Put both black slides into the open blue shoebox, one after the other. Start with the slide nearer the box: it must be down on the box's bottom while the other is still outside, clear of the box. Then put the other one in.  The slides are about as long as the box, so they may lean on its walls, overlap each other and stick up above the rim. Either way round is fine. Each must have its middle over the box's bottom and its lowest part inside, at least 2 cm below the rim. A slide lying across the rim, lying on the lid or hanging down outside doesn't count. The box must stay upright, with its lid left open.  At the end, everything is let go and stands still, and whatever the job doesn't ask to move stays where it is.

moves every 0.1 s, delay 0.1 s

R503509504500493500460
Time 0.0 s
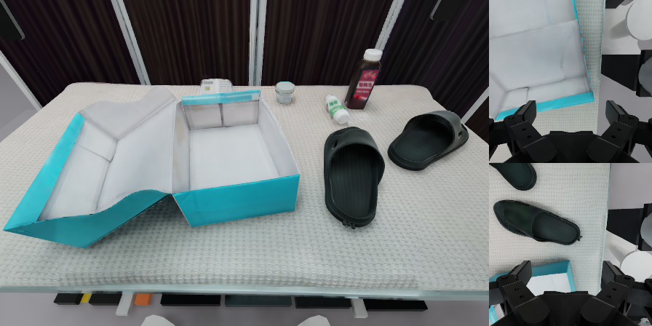C545 R557518314497600501498501400085e559435196 L434521312502600497500497400085e433434196

R506518507500486500460
R509527511500483500460
R509527511500482500463
R509525511501482499472
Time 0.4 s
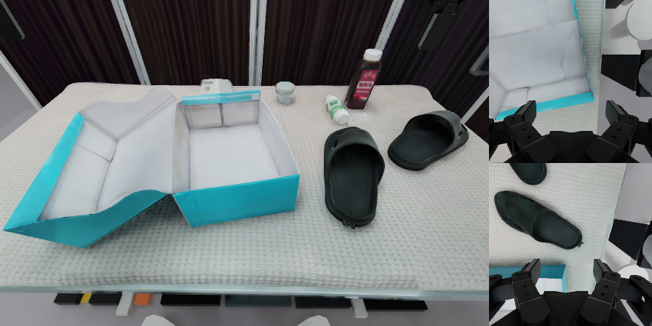C545 R559525317497600500518501402060e560432201 L434521312502600497500497400085e433434196

R509526511500482499481
R509527511500481500489
R508526511500482500500
R509525511501482500500
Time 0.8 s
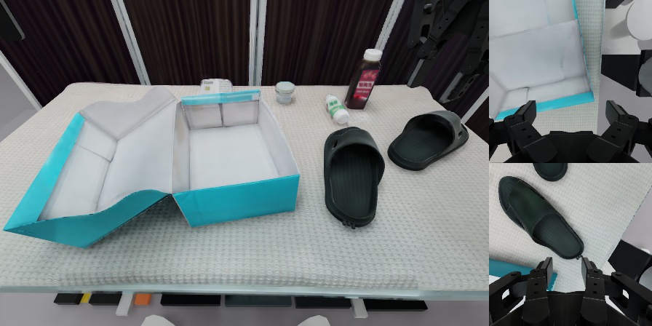C545 R563536321498600500545500411036e563429210 L434521312502600497500497400085e433434196

R508525510500482500500
R509527511500481500500
R509526512500481499500
R509525511501482500500
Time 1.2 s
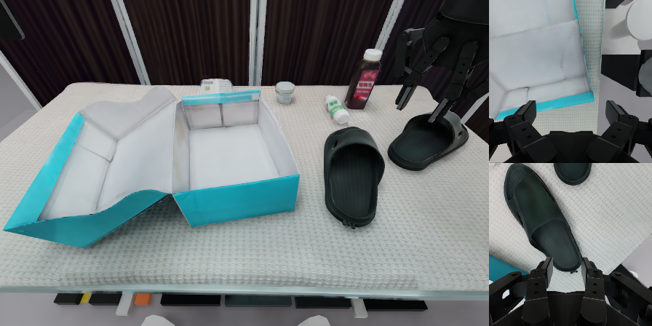C545 R566546325499600500568500426036e564427221 L434521312502600497500497400085e433434196

R509525511500482500500
R506515507500490500500
R504513507500491500500
R503512507501489500500
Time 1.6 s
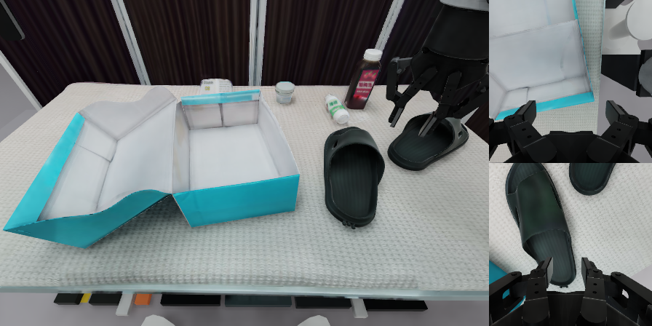C545 R569555329499600500582500442036e564426232 L434521312502600497500497400085e433434196

R506517506500489500500
R504512505500494500500
R501506504500495500500
R502505504500494500500
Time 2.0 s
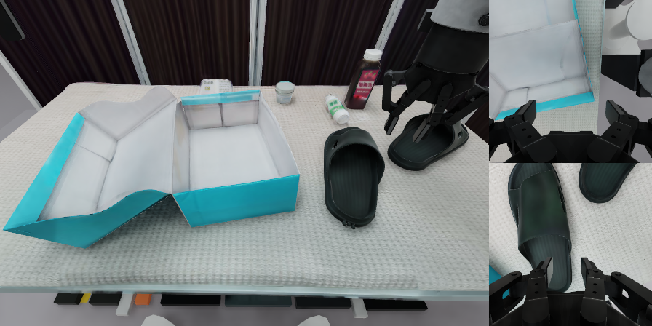C545 R571560331500600500588500453036e564427237 L434521312502600497500497400085e433434196

R503509503500495500500
R503509504500496500500
R502507503500495500500
R502506503500495500500
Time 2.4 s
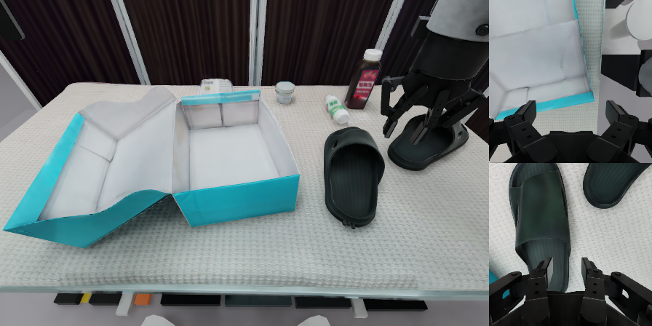C545 R572563332500600500592500460036e563427241 L434521312502600497500497400085e433434196

R502506504500496500500
R502504503
R501502502
hold
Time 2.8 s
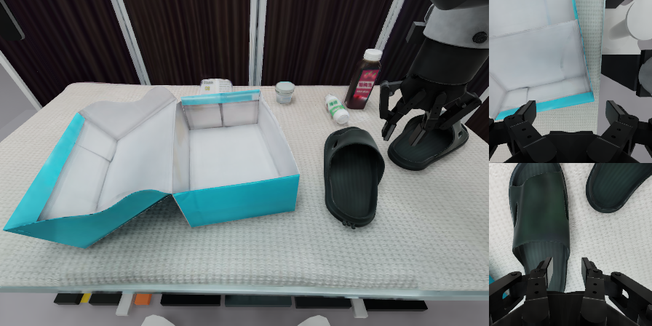C545 R573564333500600500593500464036e563427244 L434521312502600497500497400085e433434196

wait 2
R500509499
R499518499
R499529499
R499532500
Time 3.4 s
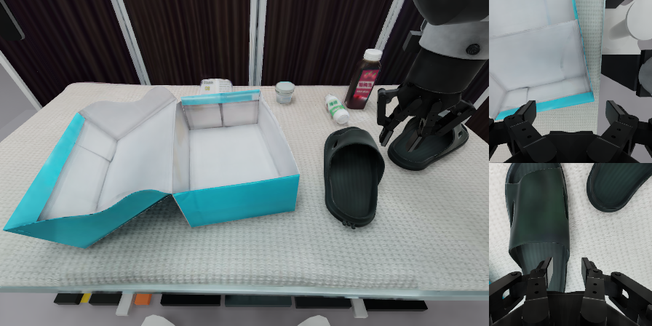C545 R573569332500600500593500464036e562428247 L434521312502600497500497400085e433434196

R500519501
R500515501
R498514501
R499520500
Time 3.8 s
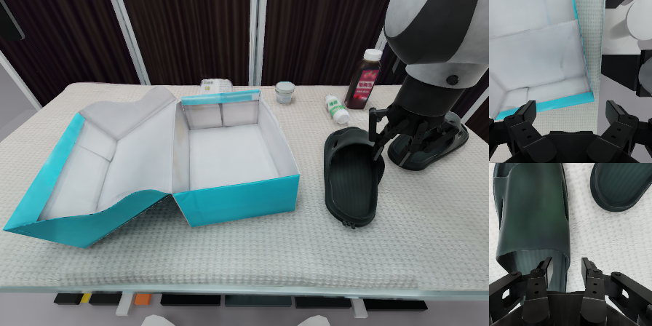C545 R572578332500600500593500464036e559430256 L434521312502600497500497400085e433434196

R499515500
R499508501
R500506501
R500509500
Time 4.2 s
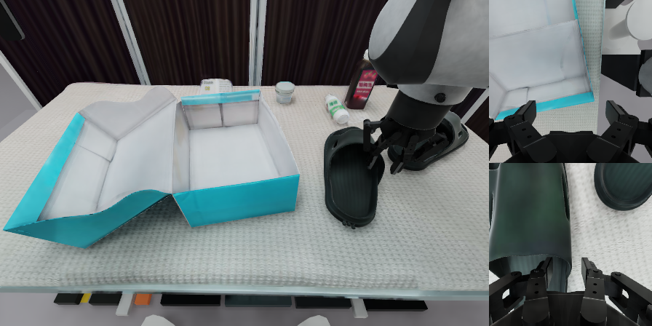C545 R572583332500600500593500464036e558432262 L434521312502600497500497400085e433434196

R500510501
R499508501
R500507501
R500507500
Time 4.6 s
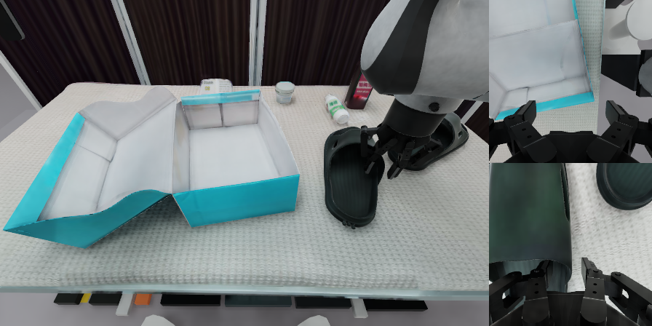C545 R572587332500600500593500464036e557434265 L434521312502600497500497400085e433434196

R500504501
R499502501
hold
hold
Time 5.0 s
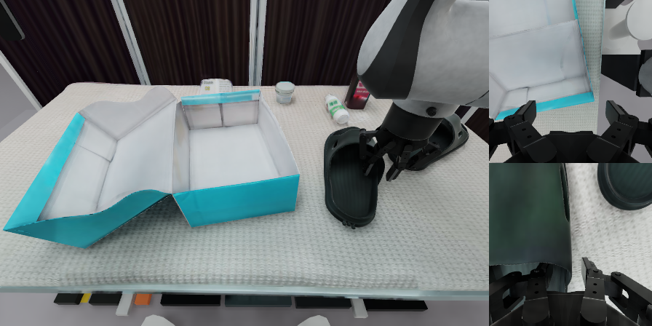C545 R572588332500600500593500464036e557434267 L434521312502600497500497400085e433434196

hold
hold
R500500500500500501464
R500500500500500501464
R500499500500500500467
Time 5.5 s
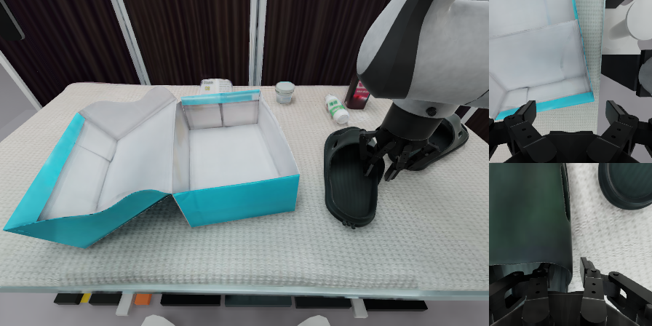C545 R572588332500600500593500464028e557434267 L434521312502600497500497400085e433434196

R500499500500500500476
R500499500500500500485
R500500500500500500491
R500490499500500500491
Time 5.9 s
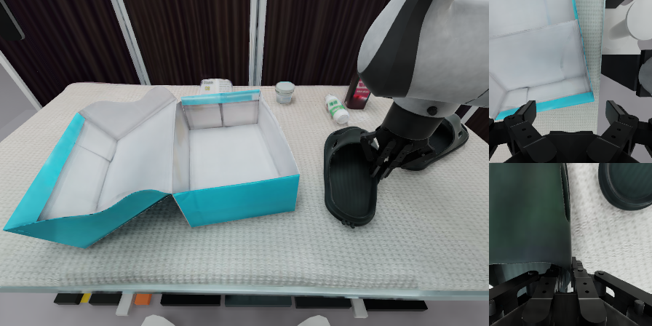C545 R572588332499600500593501464009e557434266 L434521312502600497500497400085e433434196

R500481499500500500491
R501464499
R500456499
R492450500498498500493
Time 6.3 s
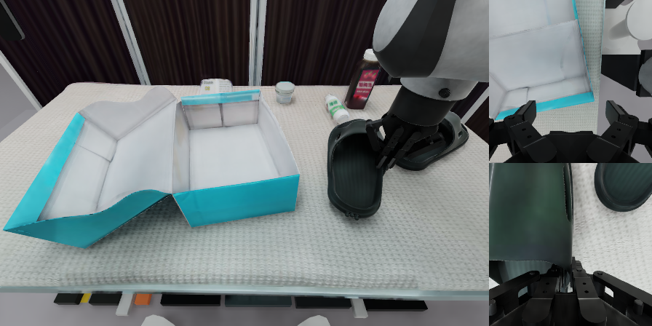C545 R572578332499600501594501465007e559431257 L434521312502600497500497400085e433434196

R484450500497497500493
R472459502496496501493
R467468503496494501493
R465481503495494502493
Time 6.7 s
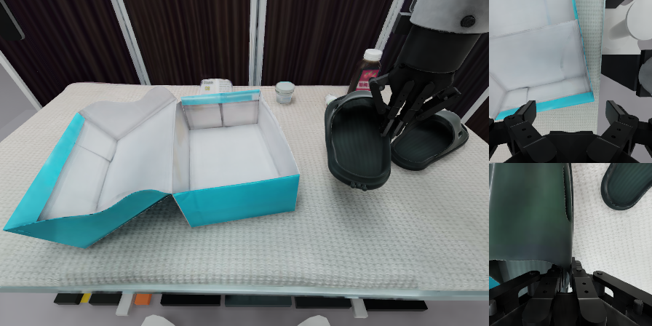C545 R564560333498600497595501470007e562427241 L434521312502600497500497400085e433434196

R467485504496495502493
R469487504496495502494
R468489504496495501494
R466492504496495501494
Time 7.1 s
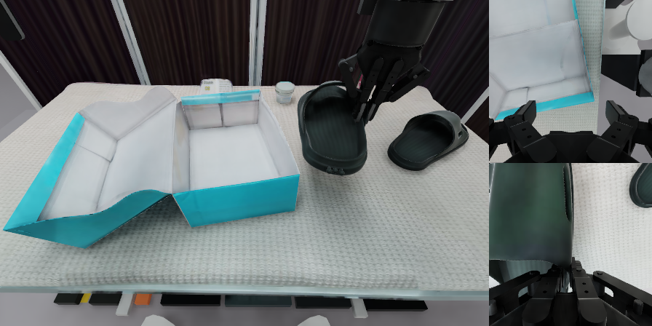C545 R550554335496599491598502478007e560427241 L434521312502600497500497400085e433434196

R466493504497495501494
R466495504497496501494
R466496504497496501494
R466497505496496501494
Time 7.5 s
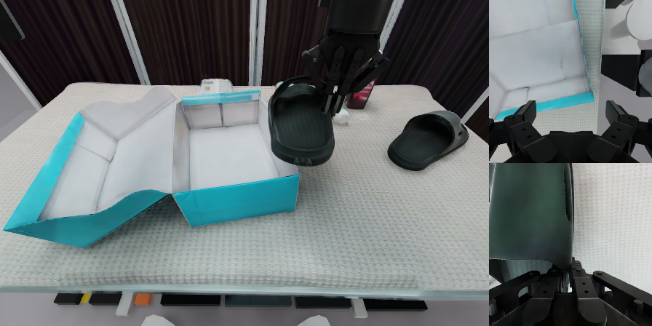C545 R536552336495599486599503485006e557427245 L434521312502600497500497400085e433434196

R466497505496496501494
R466496505497496502494
R466497504497496502494
R466497503497496501494
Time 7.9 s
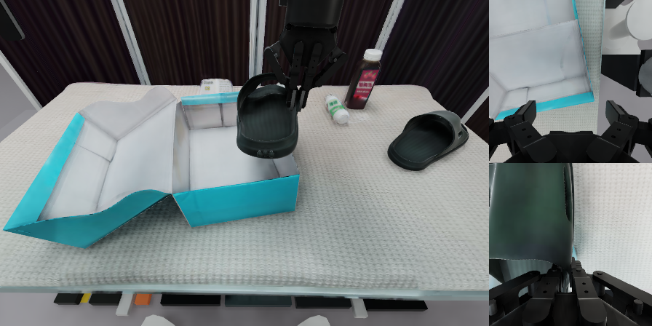C545 R521551338494598481600505492006e552429250 L434521312502600497500497400085e433434196

R467497504497496501494
R480497504498498500494
R484498503498498500494
R484498503498497500494
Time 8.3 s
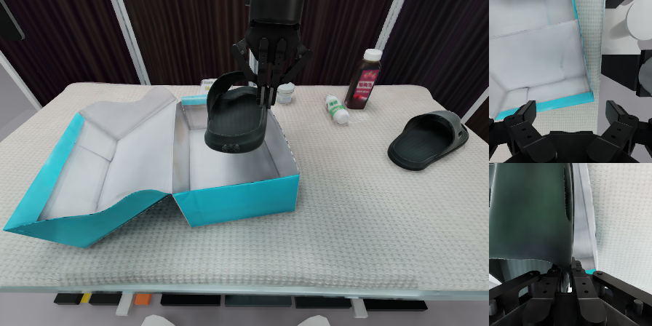C545 R510550340494597477600506496006e548430255 L434521312502600497500497400085e433434196

R479497502498497501494
R486498502
R492498502499499500494
R492498501
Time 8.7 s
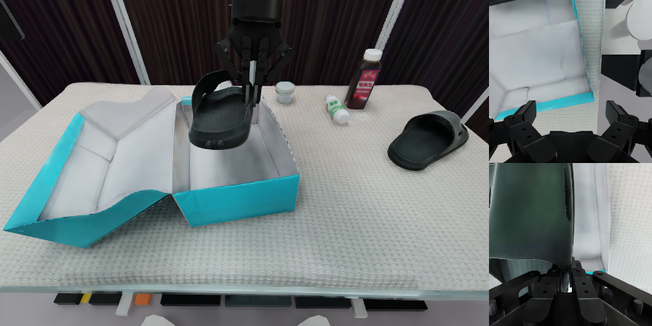C545 R504550341494597475600507500006e546431258 L434521312502600497500497400085e433434196

R489498501499499500494
R492498501
R494498501499499500494
R493498501
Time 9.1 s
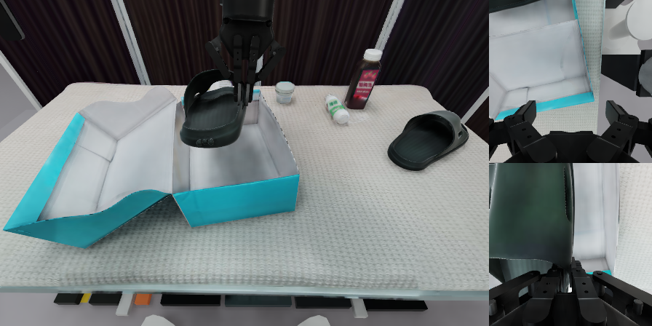C545 R500550341494596474600507501006e545432259 L434521312502600497500497400085e433434196

R492499501499499500494
R494499501
R498498501
R500498501
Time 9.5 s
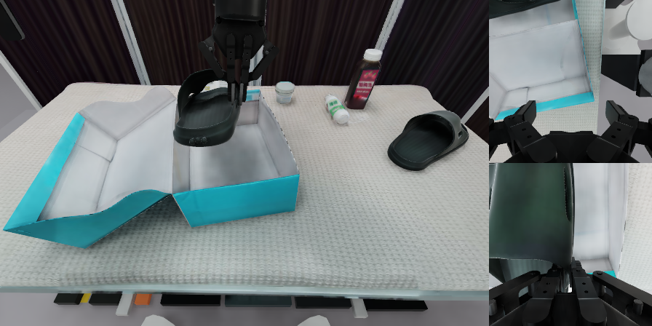C545 R498550341494596473600507502006e544433261 L434521312502600497500497400085e433434196

hold
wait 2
R500508501
R499517501
R498529502
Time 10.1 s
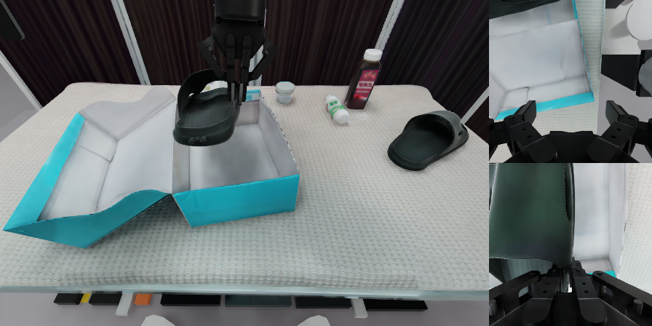C545 R498551341494596473600507502006e543433262 L434521312502600497500497400085e433434196

R497533503499500501494
R497533503
R497532504
R497532503
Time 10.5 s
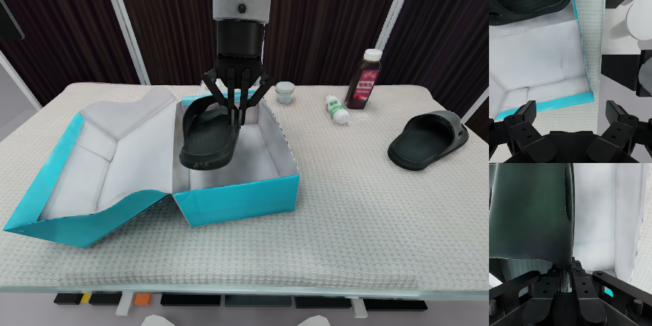C545 R497564342494596472600507502006e540437268 L434521312502600497500497400085e433434196

R496531501502500500494
R498519501
R499515499506500501494
R499513498508500502494
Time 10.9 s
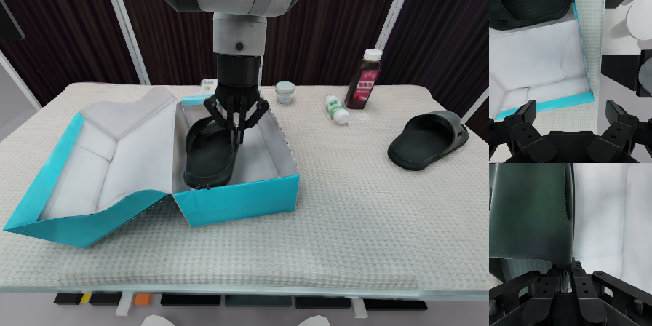C545 R496575343494596474600507502006e537441273 L434521312502600497500497400085e433434196

R500518495509500502494
R500513495506500501494
R499508498505500501494
R499506498505500502494
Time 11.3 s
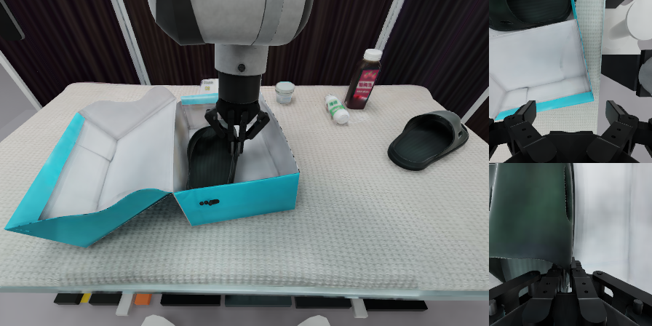C545 R496581342492598484600508503006e536440272 L434521312502600497500497400085e433434196

R500508497506500502494
R500508496506500501494
R499507497505500501494
R499506497505500501494
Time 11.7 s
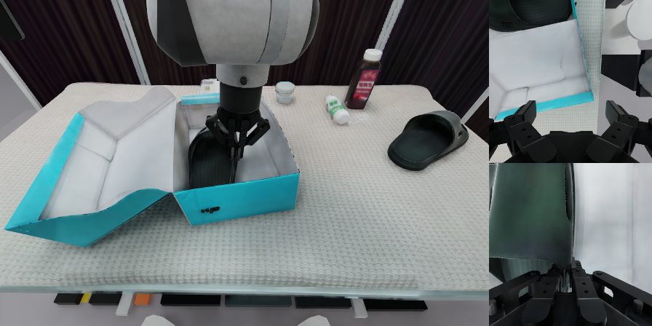C545 R496584341490599491599510503006e536440271 L434521312502600497500497400085e433434196

R500506498504500501494
R500503498
hold
hold
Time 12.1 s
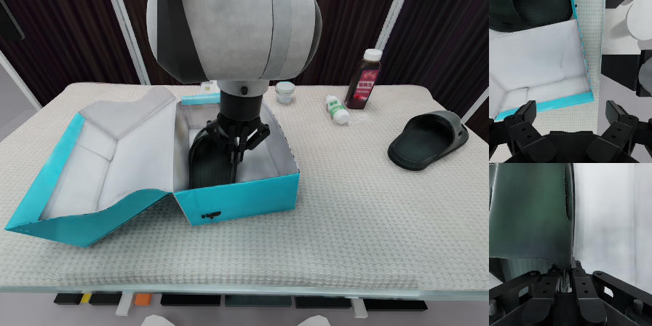C545 R496585341490599496599511504006e536440271 L434521312502600497500497400085e433434196

hold
R500500499500499500530
R500500499500499500530
R500500499500500500528
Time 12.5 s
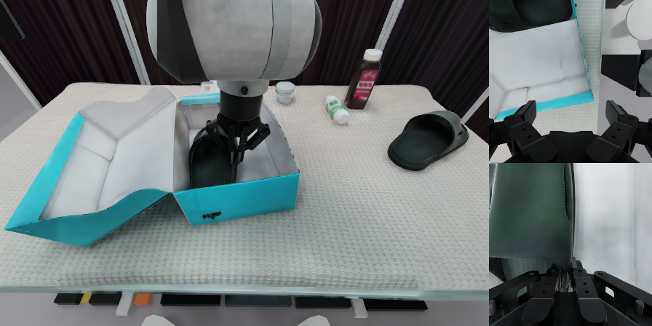C545 R496585341490599496599511504012e536440271 L434521312502600497500497400085e433434196

R500499500500500500520
R500490500500500500511
R501480500
R507465502500501500500
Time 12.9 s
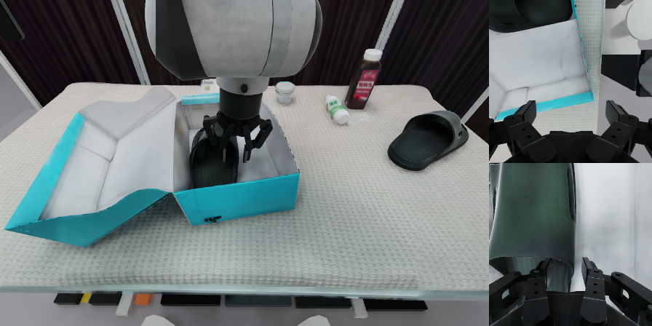C545 R495583341489599496599511504036e537439269 L434521312502600497500497400085e433434196

R513459503500502499500
R527461507500506498500
R537466510500510498500
R540478511500509498500
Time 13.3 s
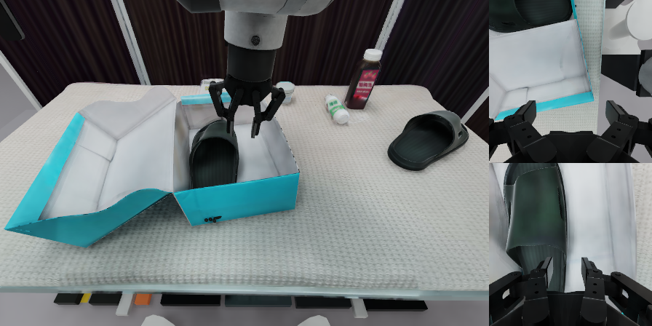C545 R502567343490599496599510498036e543433260 L434521312502600497500497400085e433434196

R535485509500508499500
R530493508500508499500
R532495510500508498500
R535497510499508498500
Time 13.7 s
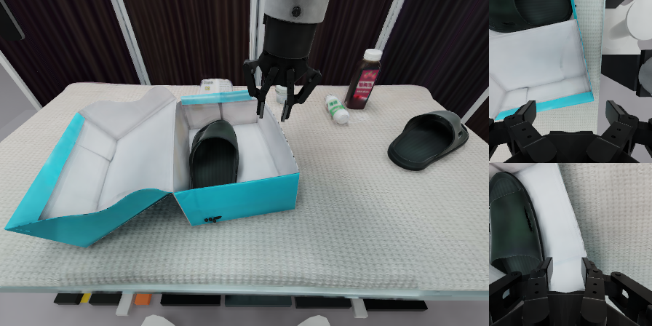C545 R517561347490600498598509485036e549431256 L434521312502600497500497400085e433434196

R534499511500508499500
R534502511500508499500
R534503511500508499500
R533503511500508498500
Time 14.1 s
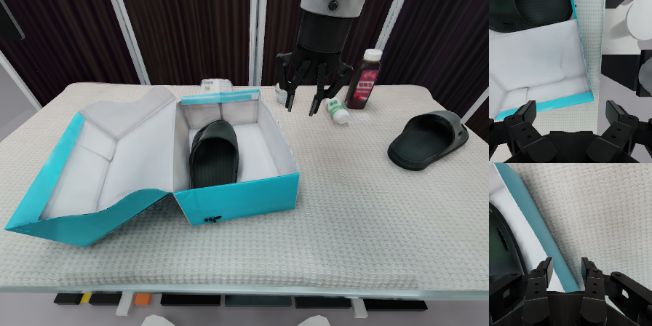C545 R531561351492600498596508473036e552430257 L434521312502600497500497400085e433434196

R533502511500508498500
R534502511500508498500
R534502511500508499500
R534502512500508499500
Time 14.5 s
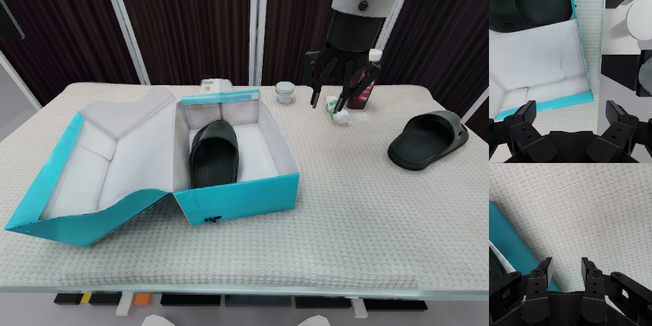C545 R545561355493600499592506461036e554431259 L434521312502600497500497400085e433434196

R533502511499508499500
R533503511499508499500
R533503512500508498500
R533503512500508498500
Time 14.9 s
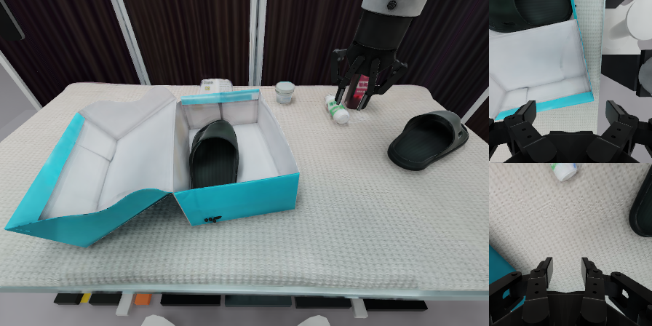C545 R559562360494600499587505451036e556432263 L434521312502600497500497400085e433434196

R533502511500508499500
R534502511500508499500
R534502511500508499500
R533503511499507499500
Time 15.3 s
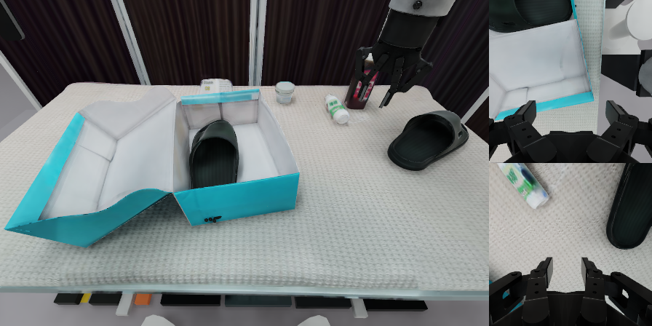C545 R573562364496600500580504440036e557434267 L434521312502600497500497400085e433434196

R533503512499508499500
R534502512500508499500
R534502511500508499500
R533502511499508499500
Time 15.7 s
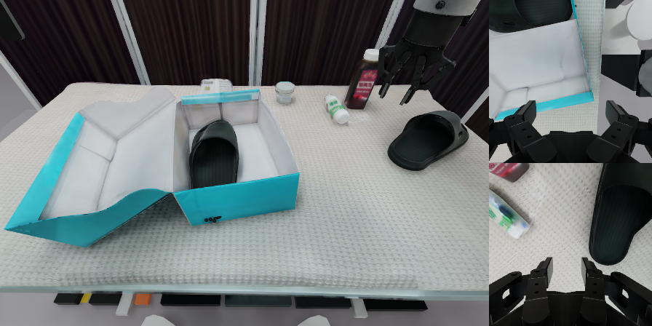C545 R587563368497600500573502431036e560437272 L434521312502600497500497400085e433434196

R533503512499508499500
R519502508500505499500
R516502505500504499500
R516501505500504499500
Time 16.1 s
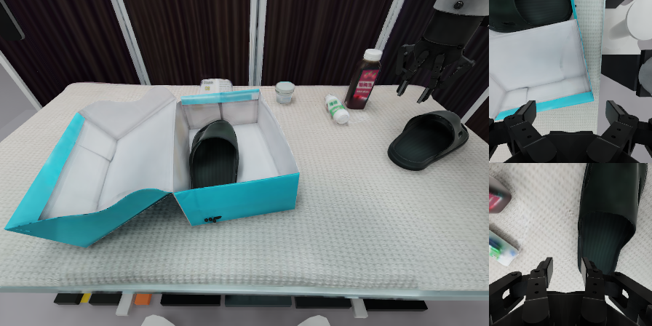C545 R598564371498600500566501425036e562440277 L434521312502600497500497400085e433434196

R522501507500505499500
R516502505499503500500
R509501504500502500500
R508501504500502499500
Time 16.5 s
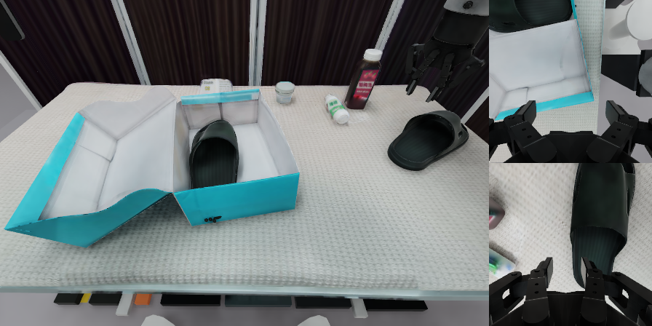C545 R605564373499600500562501421036e563442280 L434521312502600497500497400085e433434196

R511501503500503499500
R510502503
R508501502500502500500
R508501502
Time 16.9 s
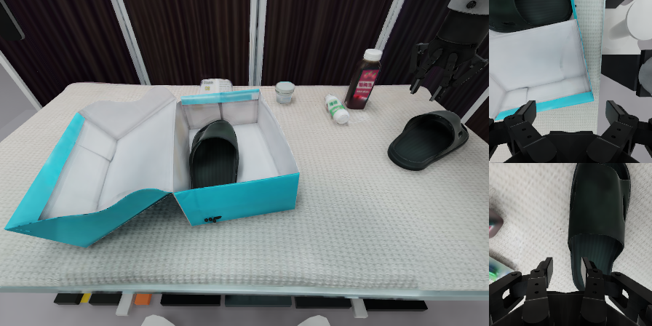C545 R608564374499600500559501420036e564443281 L434521312502600497500497400085e433434196

R509501502500502499500
R507501502
R503501501
hold
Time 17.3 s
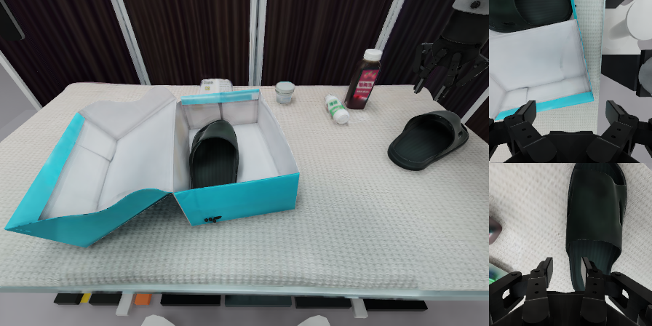C545 R610564375500600500558501418036e565444282 L434521312502600497500497400085e433434196

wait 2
R501510500
R501518501
R500529501
R499531502
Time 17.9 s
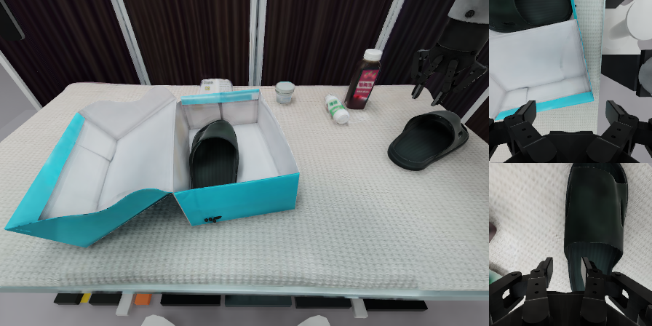C545 R611569375500600500558499418036e565446284 L434521312502600497500497400085e433434196

R500518501
R500515501
R500514501
R500520501
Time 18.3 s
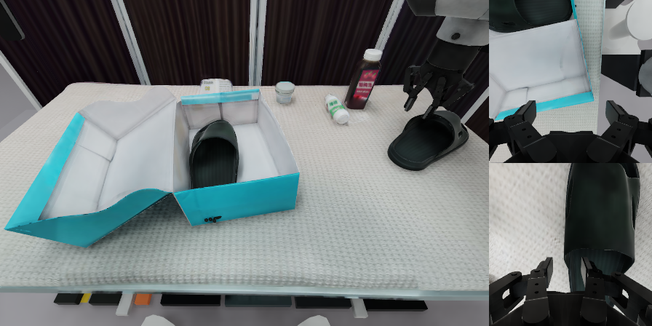C545 R611578375500600500558500418036e565449288 L434521312502600497500497400085e433434196

R500515501
R499508502
R500506501
R500509500
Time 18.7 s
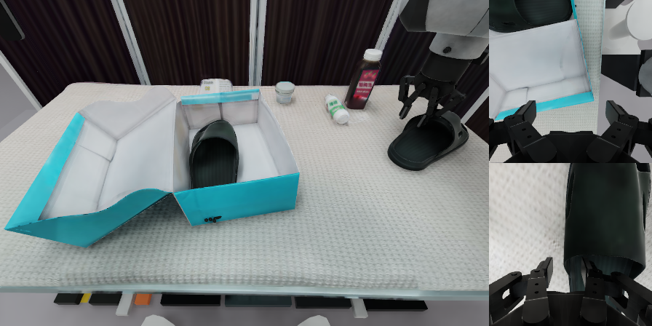C545 R611583375500600500558500418036e566452291 L434521312502600497500497400085e433434196

R500510501
R499507502
R500507502
R501507501
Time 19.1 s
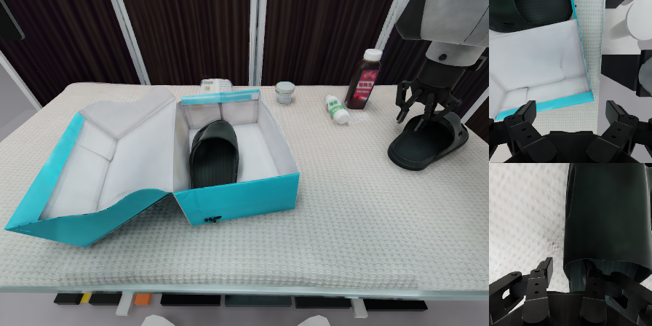C545 R611587375500600500558500418036e566454292 L434521312502600497500497400085e433434196

R500505501
hold
hold
hold
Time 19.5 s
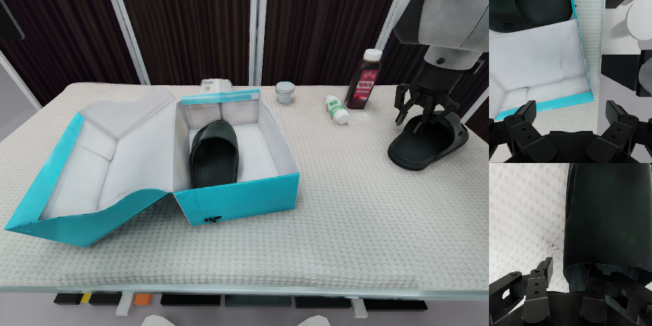C545 R611588375500600500558500418036e566454293 L434521312502600497500497400085e433434196

hold
hold
R500500499500499500464
R500500499499499500464
R500499500499500500468
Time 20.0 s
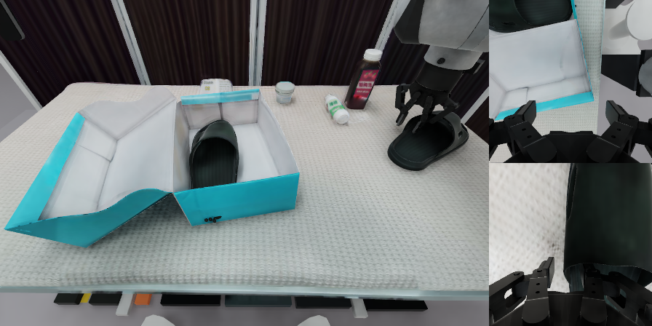C545 R611588375500600500558500419028e566454293 L434521312502600497500497400085e433434196

R500499500500500500476
R501499500500500500485
R501500499500500500493
R500492500500500500493
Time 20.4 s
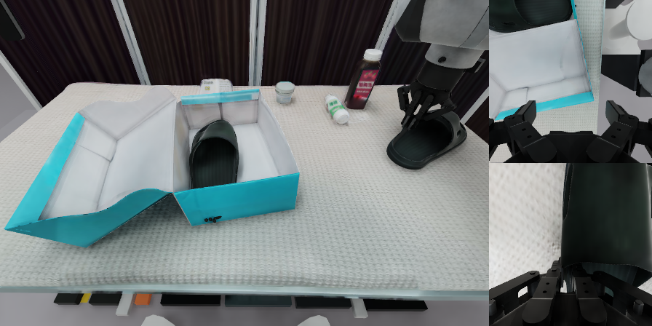C545 R611587375500600500558500419007e567454292 L434521312502600497500497400085e433434196

R500483500500500500493
R500467500
R501458499
R494451496499498500494
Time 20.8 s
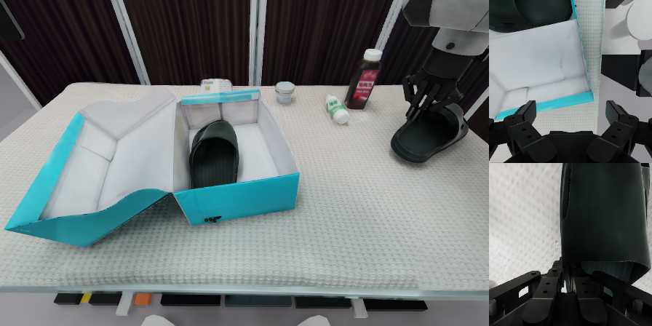C545 R611579376499600501558501419006e566450288 L434521312502600497500497400085e433434196

R486450494499495501495
R474460490499492503495
R469470489499489504495
R468481488499489504495
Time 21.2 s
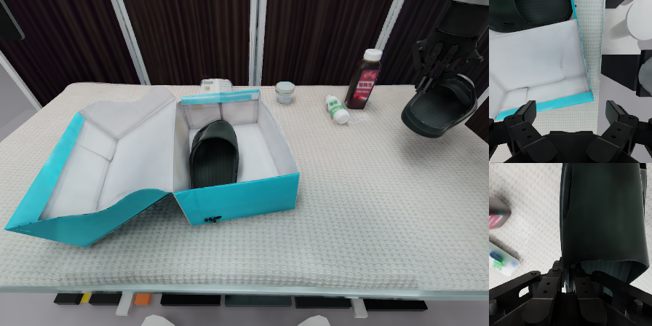C545 R603560374496600500566503425005e564441278 L434521312502600497500497400085e433434196

R471483490500490504495
R473483490500491504496
R473483490499491504496
R471484490499490504496
